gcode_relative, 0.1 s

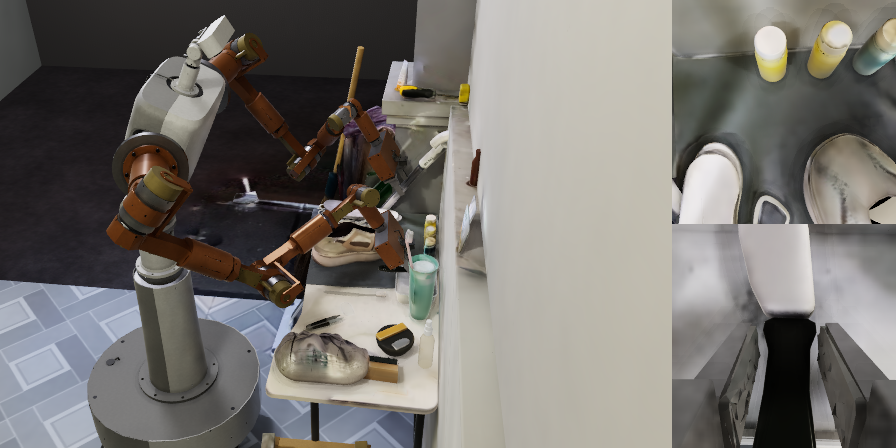R 560 33 76, 55 2 -84, 3 -100 0, 20. L 527 284 194, 53 -5 -85, -8 -100 1, 84. Camera 519 -1561 1300, -9 82 -56, 99 10 0

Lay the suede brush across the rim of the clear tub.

T1 G91 G1 X1.1 Y0.5 Z-1.9 A0.1 B-0.1 C0.3 S0.0
